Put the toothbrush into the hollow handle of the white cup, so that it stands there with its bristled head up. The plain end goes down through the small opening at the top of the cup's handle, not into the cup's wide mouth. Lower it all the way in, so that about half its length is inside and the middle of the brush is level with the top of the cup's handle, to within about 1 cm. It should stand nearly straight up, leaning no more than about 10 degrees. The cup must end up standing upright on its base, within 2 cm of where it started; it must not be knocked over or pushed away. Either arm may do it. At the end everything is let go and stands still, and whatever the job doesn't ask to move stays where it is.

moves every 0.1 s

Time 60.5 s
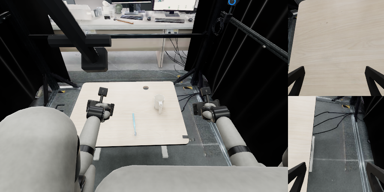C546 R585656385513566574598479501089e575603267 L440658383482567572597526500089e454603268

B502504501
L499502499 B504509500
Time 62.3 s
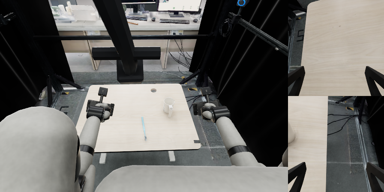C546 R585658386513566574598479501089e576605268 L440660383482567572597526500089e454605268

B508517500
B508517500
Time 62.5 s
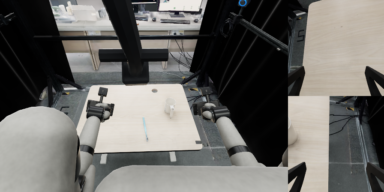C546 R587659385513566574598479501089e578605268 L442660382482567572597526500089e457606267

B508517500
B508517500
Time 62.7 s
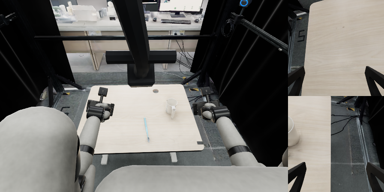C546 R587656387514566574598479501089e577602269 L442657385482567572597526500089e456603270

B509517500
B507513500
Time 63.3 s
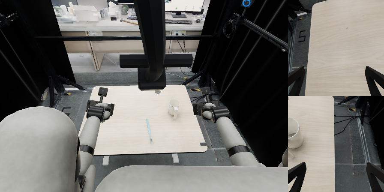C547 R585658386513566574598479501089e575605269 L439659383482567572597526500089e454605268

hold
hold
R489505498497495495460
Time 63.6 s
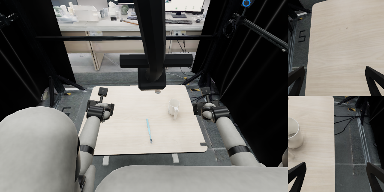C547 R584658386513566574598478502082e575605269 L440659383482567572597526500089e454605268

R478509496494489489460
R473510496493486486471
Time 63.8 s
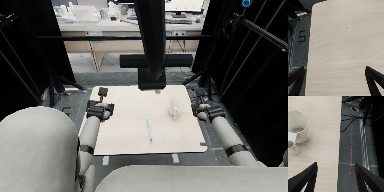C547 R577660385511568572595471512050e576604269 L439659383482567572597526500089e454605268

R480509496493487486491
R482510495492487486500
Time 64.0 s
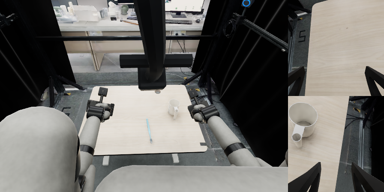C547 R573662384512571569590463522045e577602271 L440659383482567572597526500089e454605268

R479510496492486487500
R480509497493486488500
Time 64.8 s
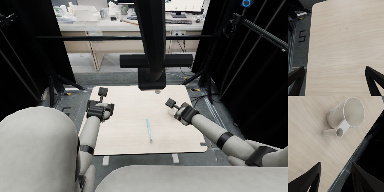C547 R554671380510581558555447564045e578594282 L440659383482567572597526500089e454605268

R482507498493485489500
R480506499494484490500
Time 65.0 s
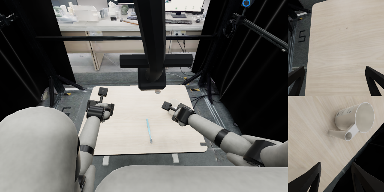C547 R551673378510583555544447573045e577592285 L440659383482567572597526500089e454605268

R480505500494484491500
R481505500494483491500
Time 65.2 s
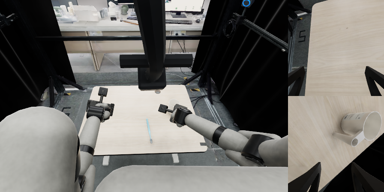C547 R547674378510585552532448579045e576589288 L440659383482567572597526500089e454605268

R479505500494483492500
R479505500494483492500
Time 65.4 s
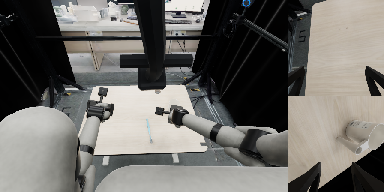C547 R543676377509587549519450585045e574587290 L440659383482567572597526500089e454605268

R480505500493482492500
R481505500493482492500
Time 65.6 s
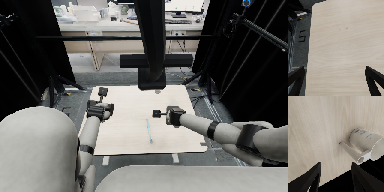C547 R540677376508589545505454589045e571585293 L440659383482567572597526500089e454605268

R482505500494482492500
R482505500494482493500
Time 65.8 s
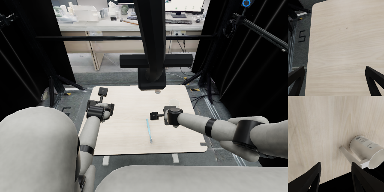C547 R536679376508590542492458591045e569583295 L440659383482567572597526500089e454605268

R481506498493482494500
R483505499494482494500
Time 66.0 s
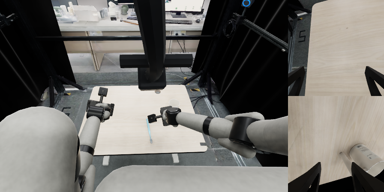C547 R533680375507592539479463591045e567581297 L440659383482567572597526500089e454605268

R483505499494481493500
R484506498494481493500
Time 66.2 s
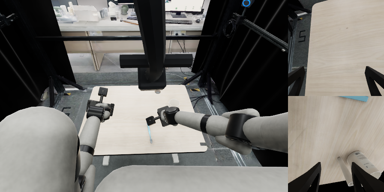C547 R530681375506593536465468588045e564580298 L440659383482567572597526500089e454605268

R484505498494481494500
R484505498493481495500
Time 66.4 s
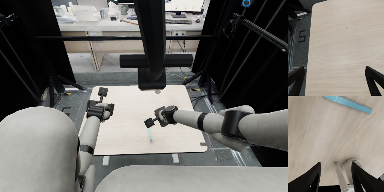C547 R527683374505594533452474584045e560578300 L440659383482567572597526500089e454605268

R486505498493481495500
R485505498494482495500
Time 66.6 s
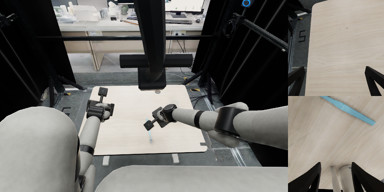C547 R525684373505596529441479578045e556577301 L440659383482567572597526500089e454605268

R485504498494482495500
R484504497493481496500
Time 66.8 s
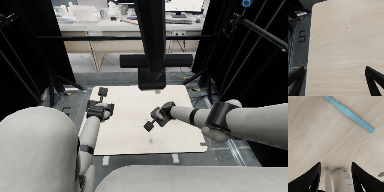C547 R524684375505596526430484570045e552576303 L440659383482567572597526500089e454605268

R484506495493481497500
R486510490493481497500
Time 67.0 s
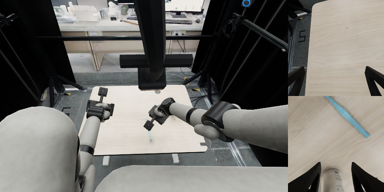C547 R521684376504597524421488560045e550578302 L440659383482567572597526500089e454605268

R487513486492481497500
R485511488492480498500
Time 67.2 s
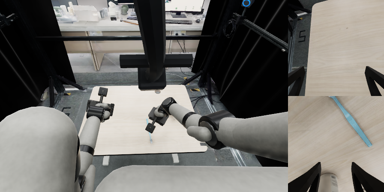C547 R522686373504598519414494550045e548583300 L439659383482567572597526500089e454606268

R480508491492479499500
R480507497494480500500 L500502500
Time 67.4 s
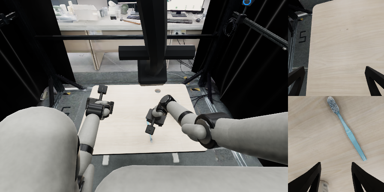C545 R518682373502599513407497538045e545581303 L440653387482567572596526500089e453603271

R488506501497482499500 L499506498
R495506504497488499500 L500505498
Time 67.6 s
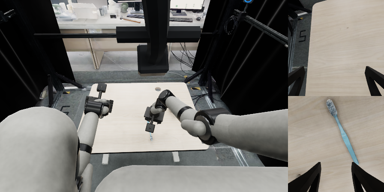C546 R518679373502599512404498528045e547580304 L442651387482567572596526499089e453604271

R497508502496487499500
R495507499497484500500 L501497500
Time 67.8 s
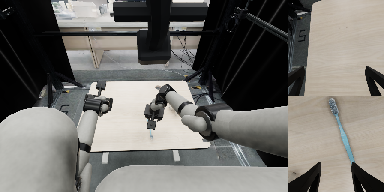C546 R513675368500600509402499518045e544578301 L438648380481567572597526501089e451605264

R496508499496489500500 L500496500
R499508501496488499500 L500496499
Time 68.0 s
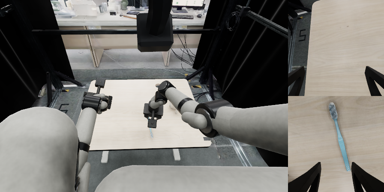C545 R513671372500600507401499510045e544576307 L439644385481567572596526500089e450605269

R498506500498484499500 L501495500
R498508500496488499500 L501494501
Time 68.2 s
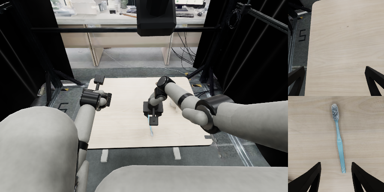C546 R513663374499600505400499500045e546570309 L440635387482567572596526500089e450601272

R500510502496493499500 L502496500
R498510502497494499500 L501496499
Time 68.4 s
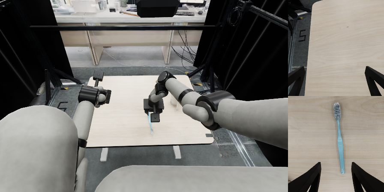C546 R513667372499600504400499497045e544576308 L440638385482567572597526500089e448608270

R496511499497493499500 L501496499
R494511499498493500500 L500495500
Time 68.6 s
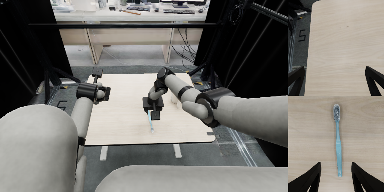C545 R512655371499600502400499490045e545566309 L440625384481567572596526501089e449600270

R495510500498494500500 L501495500
R498509499498496500500 L501496499
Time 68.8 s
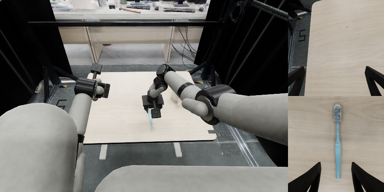C546 R512654369499600501401499489045e544566306 L441623382482567572596526499089e448600269

R498505500 L500496499
R499502499 L500495498
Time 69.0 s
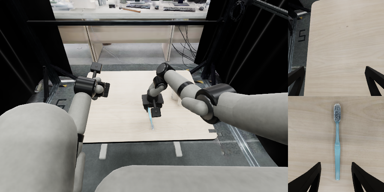C545 R514649372499600501401499487045e547561309 L442617384482567572596526500089e450596271

R499501498 L500492499
R499501498 L501494500
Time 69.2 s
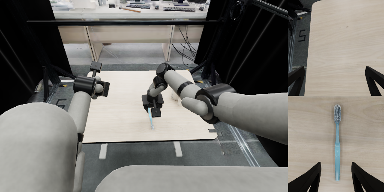C545 R514649371499600501401499487045e547561309 L442616384482567572596526500089e450596272

L500497500
hold
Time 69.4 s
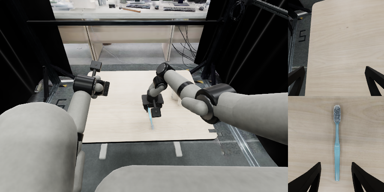C545 R514649371499600500401499487045e546561309 L442616384482567572596526500089e450596272

hold
hold
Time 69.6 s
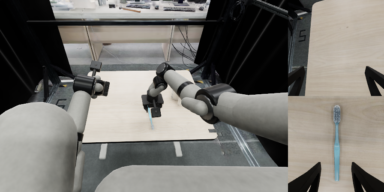C545 R514649371499600500401499487045e546561310 L442615384482567572596526500089e450596272

R499513500500500500496
R498522501
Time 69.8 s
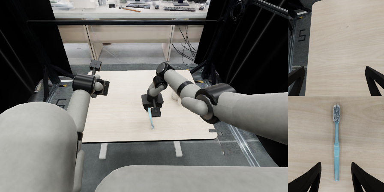C545 R513649372499600501401499487043e546562310 L442614384482567572597526500089e450596272

R499525500 L500502501
R500524500500500499495 L500505500
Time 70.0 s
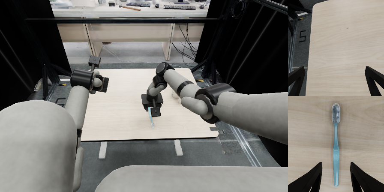C546 R512654369499600501401499487040e545567307 L442615382482567572597526500089e448600272

R500521500500500499495 L500503499
R500518499 L500497500
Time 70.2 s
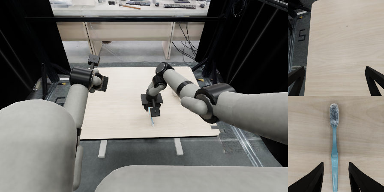C545 R512650372498600501401498486036e545563310 L441610385481567572596526500089e448596275

R501515500 L500495501
R502513500 L500496499
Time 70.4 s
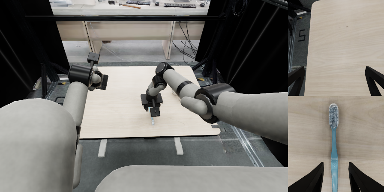C546 R510653370498600501401498487036e544565308 L440610383482567572596526500089e446598274

R502510500 L500496500
R502509500
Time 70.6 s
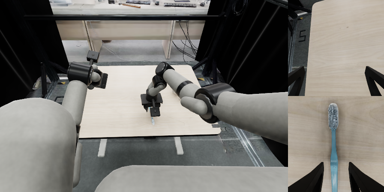C546 R509651370498600501401498487036e542564309 L439607383482567572596526500089e445596275

R503510500
R502512500 L500498501
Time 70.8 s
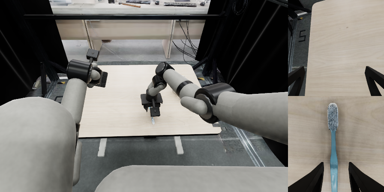C546 R509651370498600501401498487036e542564309 L439605383482567572596526500089e445595275

R503509500
R503507500
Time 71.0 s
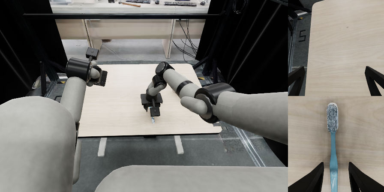C545 R511651371498600501401498486036e545564310 L442604384481567572596526500089e447595276

R503503500
R503502499 L500498499
